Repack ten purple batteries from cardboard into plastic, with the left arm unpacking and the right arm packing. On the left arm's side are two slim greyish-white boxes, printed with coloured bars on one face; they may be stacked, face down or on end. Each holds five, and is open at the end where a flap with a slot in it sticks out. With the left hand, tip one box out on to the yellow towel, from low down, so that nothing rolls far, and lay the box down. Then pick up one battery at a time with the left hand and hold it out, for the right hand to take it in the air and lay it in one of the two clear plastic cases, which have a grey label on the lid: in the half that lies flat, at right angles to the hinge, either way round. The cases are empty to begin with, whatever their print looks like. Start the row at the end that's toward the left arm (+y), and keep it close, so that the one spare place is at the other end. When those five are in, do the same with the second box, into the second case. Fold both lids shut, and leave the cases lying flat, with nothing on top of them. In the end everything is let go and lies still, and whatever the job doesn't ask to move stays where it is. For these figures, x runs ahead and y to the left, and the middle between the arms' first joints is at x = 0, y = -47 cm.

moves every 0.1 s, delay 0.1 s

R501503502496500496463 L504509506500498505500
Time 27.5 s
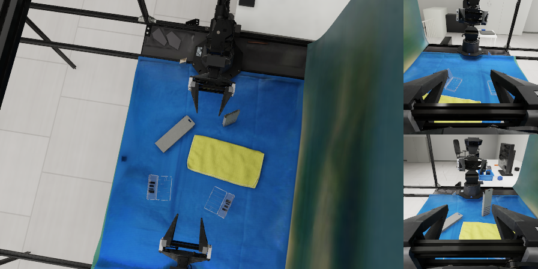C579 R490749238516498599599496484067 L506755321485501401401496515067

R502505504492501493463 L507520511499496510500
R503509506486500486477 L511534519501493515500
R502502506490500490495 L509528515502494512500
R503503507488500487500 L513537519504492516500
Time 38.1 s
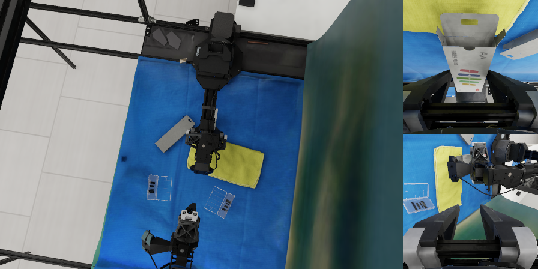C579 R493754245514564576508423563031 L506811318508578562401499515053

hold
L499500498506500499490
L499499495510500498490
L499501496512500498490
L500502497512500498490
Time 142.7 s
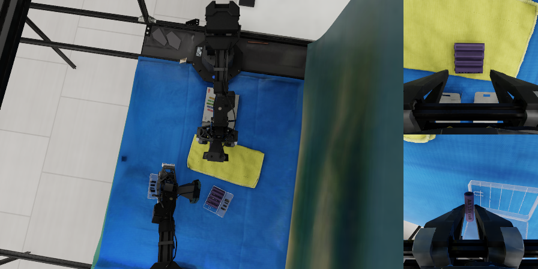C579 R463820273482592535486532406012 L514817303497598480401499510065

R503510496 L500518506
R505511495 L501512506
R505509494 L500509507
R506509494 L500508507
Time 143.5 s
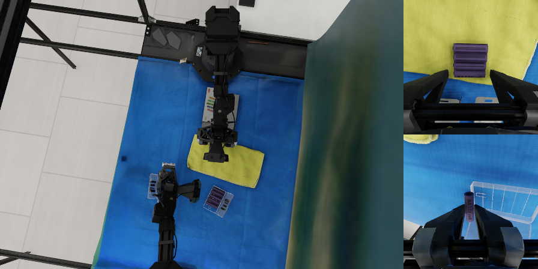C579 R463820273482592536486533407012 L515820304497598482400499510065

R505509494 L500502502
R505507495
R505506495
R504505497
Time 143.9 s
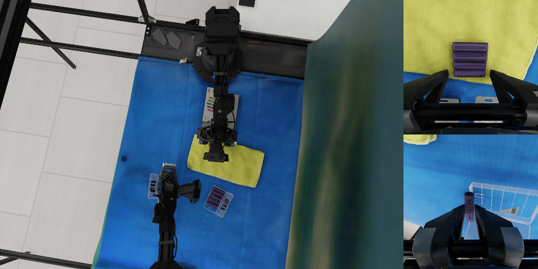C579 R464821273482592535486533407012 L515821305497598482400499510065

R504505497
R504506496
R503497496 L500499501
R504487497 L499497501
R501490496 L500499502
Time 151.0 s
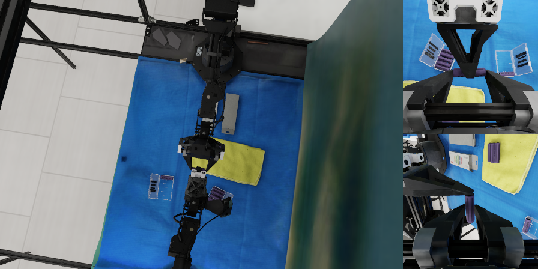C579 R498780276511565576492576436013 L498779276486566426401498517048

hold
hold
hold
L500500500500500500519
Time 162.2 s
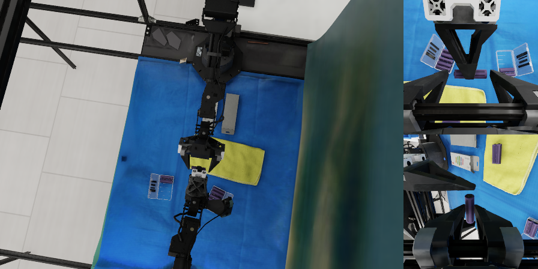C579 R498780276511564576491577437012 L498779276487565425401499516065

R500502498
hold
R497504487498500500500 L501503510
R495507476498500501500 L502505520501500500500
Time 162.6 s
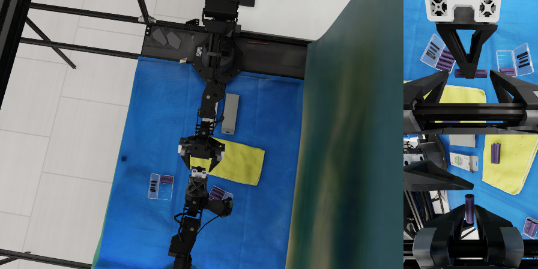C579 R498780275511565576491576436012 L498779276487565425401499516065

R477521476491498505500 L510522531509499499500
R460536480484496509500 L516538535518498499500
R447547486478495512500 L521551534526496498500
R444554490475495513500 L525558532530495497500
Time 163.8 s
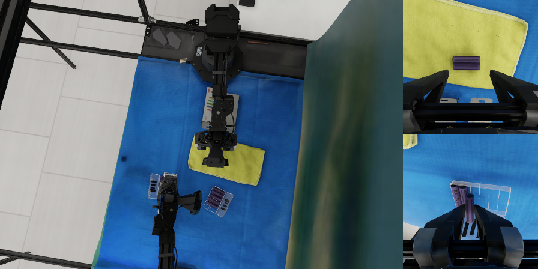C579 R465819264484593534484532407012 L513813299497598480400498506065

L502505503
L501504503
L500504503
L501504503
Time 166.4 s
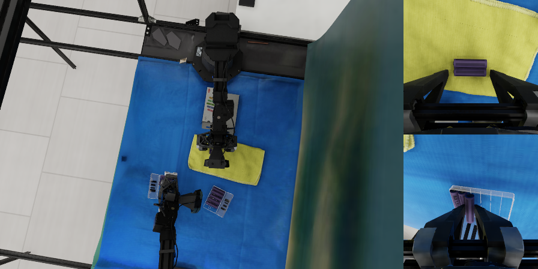C579 R465822265483592535483532407012 L514821299498598482400499505065

R502503496
R501502498
R500502498
hold
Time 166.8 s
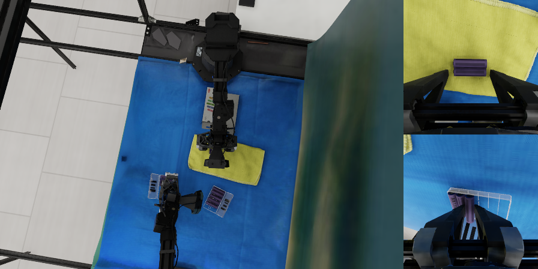C579 R466822264483593534483531407012 L514821300498598482400499505065

hold
hold
hold
R500500500500499500519 L500500500500500501476
R500500500500499500519 L500500500500500500476
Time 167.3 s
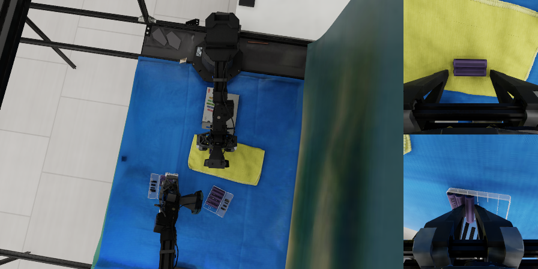C579 R466822264483593534484531407018 L514821300498598482400499506056

R500500500500500500511 L501500500500500500486
L500500500500500500494
L501500500500499500494
L500499499500500500494
R499498499 L500499499500500500504
R500495498
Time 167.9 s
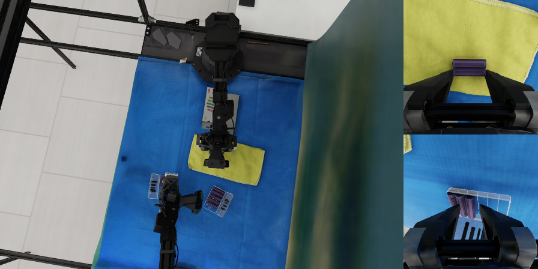C579 R466822264483593534484531406030 L514821300497598482400499506048

R500482499 L500487500
R500467501 L500476500
R508448505506501498500 L495456490493501501500
R517434508510501496500 L491440480486501502500
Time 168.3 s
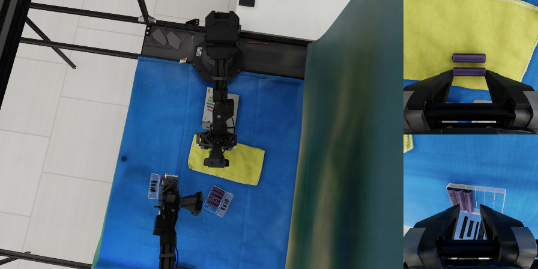C579 R466817262484593532483530406030 L514818301497599484400498506048

R533429510518502491500 L483435469477503502500
R545431510523504488500 L475437461470504503500
R551435508525505487500 L469439457466505504500
R552439506525505487500 L469439456465505504500
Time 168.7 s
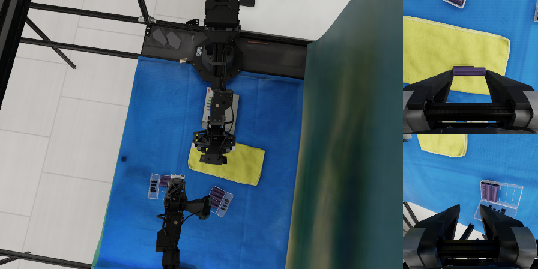C579 R478795265494586551485550415030 L509800292494591460400498509048

R548448508523504487500 L473446463470504504500
R543455511521503488500 L477453469474504503500
R531478517514501492500 L482463476480503502500
R520496523509501495500 L486469481484502502500
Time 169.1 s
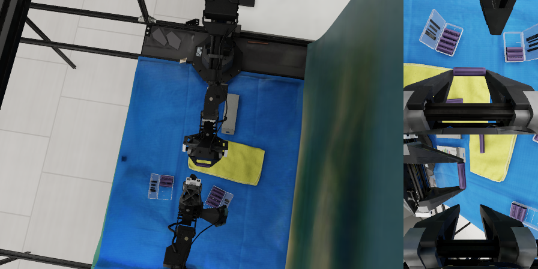C579 R495777268509568573491574433030 L500785279488572432401498515048

R509506523505501498500 L490477488490501501500
R504506523503500499500 L493483493493501501500
R501500516 L496485495495501501500
R500496510 L496486496496501500500
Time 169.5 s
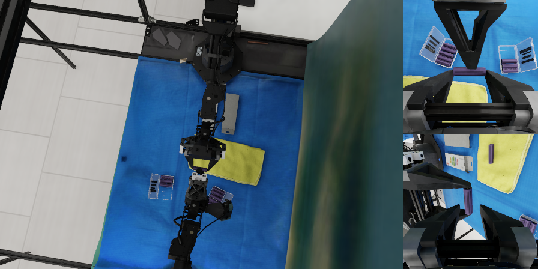C579 R498782273511566574490575434030 L499783277488568428401498515048

R500493508 L497487496497501500500
R499493507 L497488497497501500500
R500493506 L497490497497501500500
R499493507 L498493498
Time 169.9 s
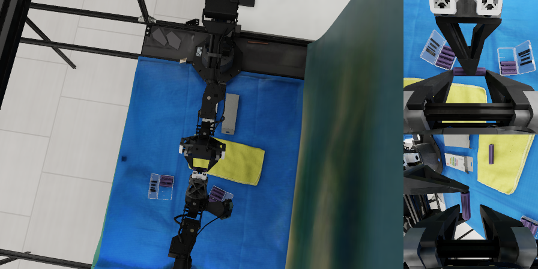C579 R498782274511566574490575435030 L499781277487567427401498515048

R499494505 L499496498
R499497503 L499496498
hold
hold
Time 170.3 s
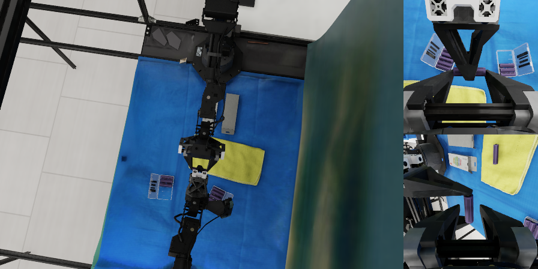C579 R498780275511565575491576436030 L498779276487566426401498516048

hold
hold
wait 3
R500499500500500500478
R500500500500500500478
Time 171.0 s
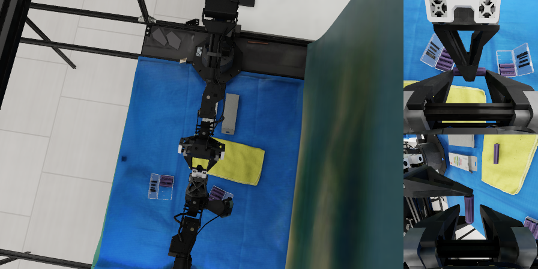C579 R498780275511565575491576436019 L498779276487566426401499516048

R499500500500499500489
hold
hold
hold
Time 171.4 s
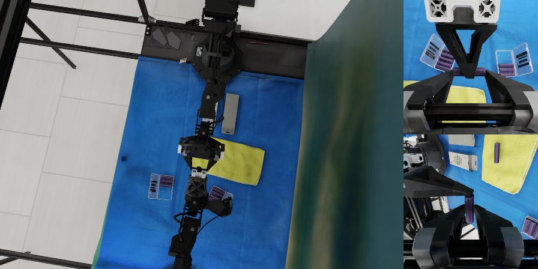C579 R498780276511565575491576436012 L498779276487566426401499516048

R501500500500500500504
hold
hold
hold
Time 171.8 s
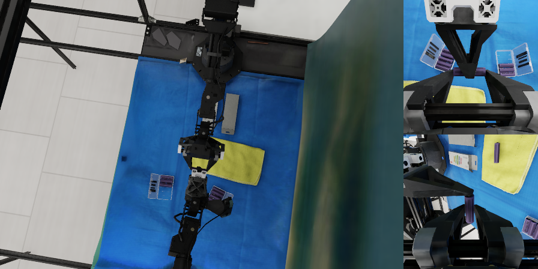C579 R498780276510565575491576436012 L498779276487566426401498516048

hold
L500501500500500500519
L500501500500500500519
L500501501500500500512
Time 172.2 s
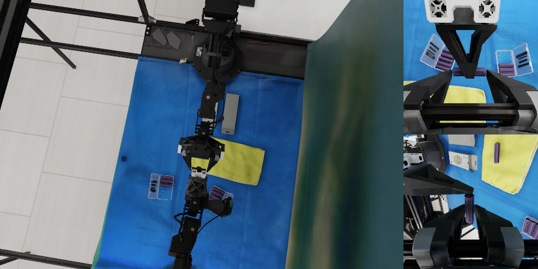C579 R498780276510565575492576436012 L498779276487565426401499516058

hold
hold
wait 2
R497503488 L502504511
R493506476499500501500 L504506521501500500500
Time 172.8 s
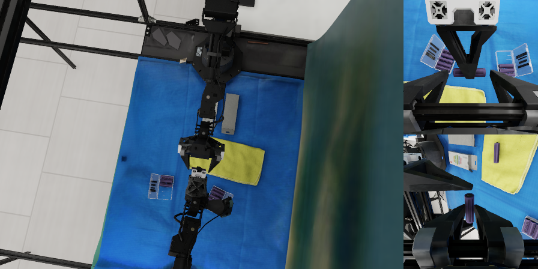C579 R498780275510565575492576436012 L498779276487565425401499516065

R475522472491499505500 L510523528510498499500
R459537474484497509500 L516537530518497498500
R444551478478494511500 L522551528526496497500
R441557480475493512500 L526559526530495497500
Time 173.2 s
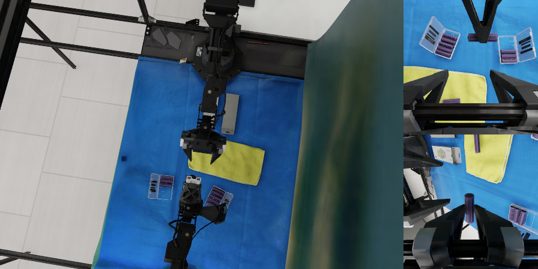C579 R487789267503575566486565426012 L502787286489576436401498514065

R441559481473494513500 L526562524532495497500
R441555484474495513500 L525557521531495497500
R455550488480497510500 L521549517526496497500
R468547491486498507500 L518541514523497498500
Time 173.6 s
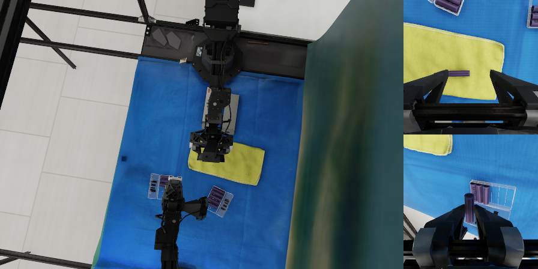C579 R470807262489590543484541410012 L509804293495592462400498508065

R484537495493500504500 L514531511517498499500
R492528498497500502500 L511523508513498499500
R496516497 L507514505508499499500
R497509495 L504508503504499499500
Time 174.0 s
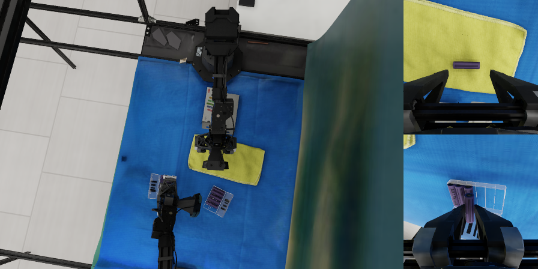C579 R465819262484592535483533407012 L513813296497598480400498506065

R498505494 L503505502
R498504494 L502504501
R498504494 L502504502
R497504494 L501504501
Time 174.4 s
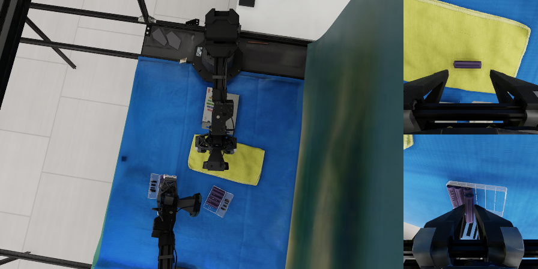C579 R465819262484592536483533407012 L513813296498598481400499505065

R498503494 L501504502
R499503495 L501502501
R499502498
R500501498
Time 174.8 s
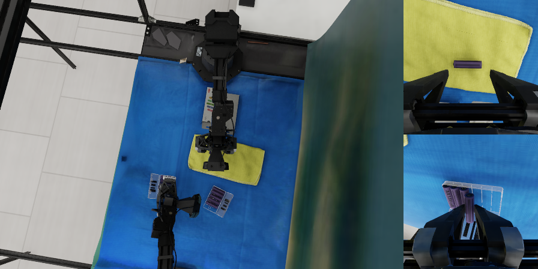C579 R464820261484592534483532407012 L513814297498598482400498505065

hold
hold
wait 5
R499502500 L501509499500501500500
R498503500 L502517497
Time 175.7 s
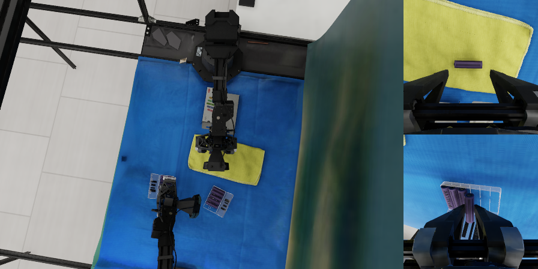C579 R464821261484593534483532407012 L513814297498598482400499505065

R498506500 L501520499
R500507500 L500519501
R501506499 L499512503
R504505499 L499507505
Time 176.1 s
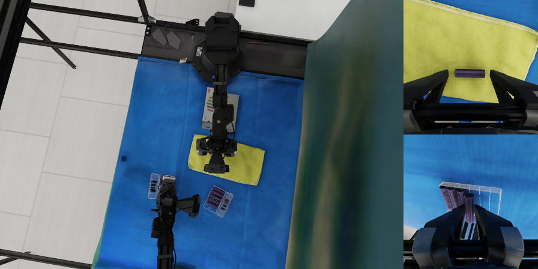C579 R463822261484592535483532407012 L514819294498598481400499505065

R505503499 L499505506
R506502500 L500505507
R506502500 L500505506
R505501500 L499504506
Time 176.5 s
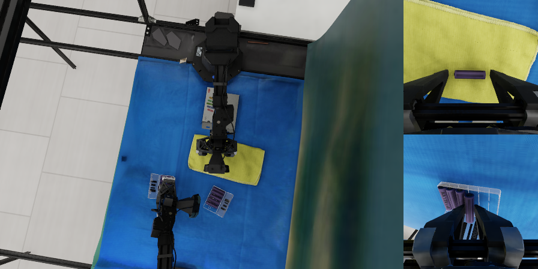C579 R463822260483592534485532407012 L514820295498598481400499505065

R505502499 L500503505
R505501500 L500502503
R505501500
R504501500
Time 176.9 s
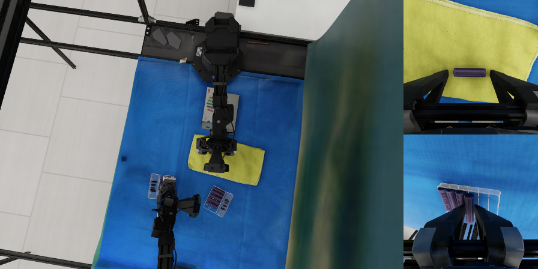C579 R464822260483592534484532407012 L514821296498598482400499505065

hold
hold
hold
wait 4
R499501500500500500519 L500500500500501500476
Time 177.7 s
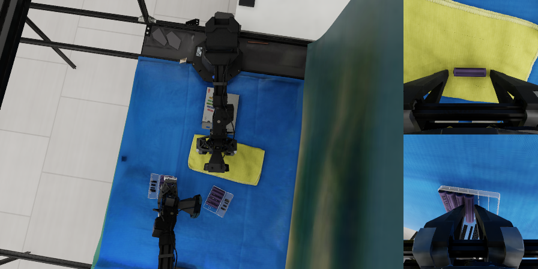C579 R465823260484593534483532407012 L514821296498598482400499505065

R500499501500500500519 L500499499500501500476
R499500501500500500512 L499499499500500500486
L499500500500500500494
L500500500500500500494
